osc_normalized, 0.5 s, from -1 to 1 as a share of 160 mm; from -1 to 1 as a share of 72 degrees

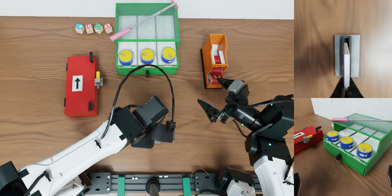R 279 -169 244, 67 72 -20, 74 -68 5, 94. L 168 15 115, 4 -27 -96, -99 8 -6, 5. Camera 72 39 785, 32 -2 -95, 0 -100 3

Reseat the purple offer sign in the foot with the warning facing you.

[-0.005, 0.000, 0.000, 0.003, 0.000, 0.002, -1.00, 0.002, 0.002, 0.000, 0.002, -0.001, 0.001, 1.00]
